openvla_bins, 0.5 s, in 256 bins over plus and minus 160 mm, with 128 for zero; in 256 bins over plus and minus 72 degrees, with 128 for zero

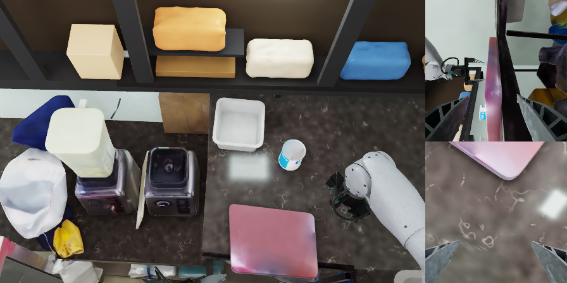R 380 187 1168, -1 44 90, -50 -78 38, 82. L 26 384 1127, 93 -33 18, -1 46 89, 59. Camera 1437, 0 -45 -89

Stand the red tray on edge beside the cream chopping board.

128 128 128 128 128 128 255 156 118 135 128 128 128 183
